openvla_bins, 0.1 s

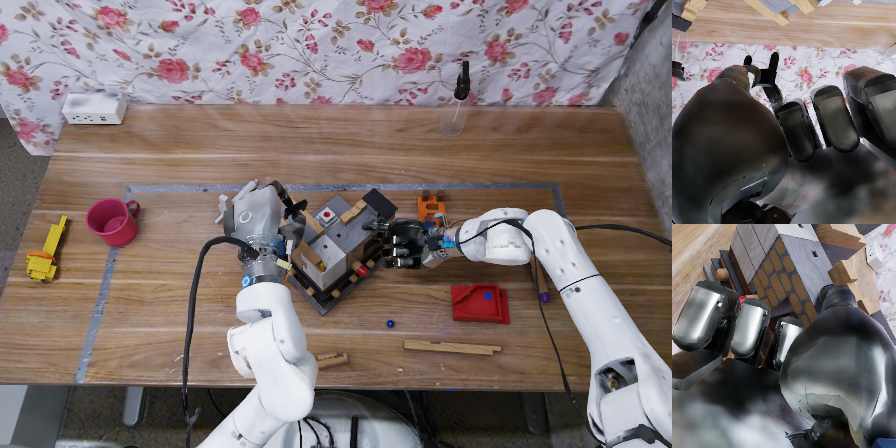R 60 11 1019, -95 -25 16, -2 -49 -87, 22, tips 3 -156 237, 3 -188 239, 9 -150 145, 31 -152 139, 49 -153 126. L -71 -28 874, 36 -11 93, -68 -71 18, 5, tips -28 164 220, -29 180 219, -17 159 128, 3 163 122, 21 171 111. Camera 1041, 0 -49 -87

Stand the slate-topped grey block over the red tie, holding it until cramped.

128 128 128 128 128 128 0 128 128 128 128 128 128 128 128 128 128 128 128 128 128 128 133 130 134 129 131 120 0 128 128 128 128 128 128 128 128 128 128 128 128 128 128 128
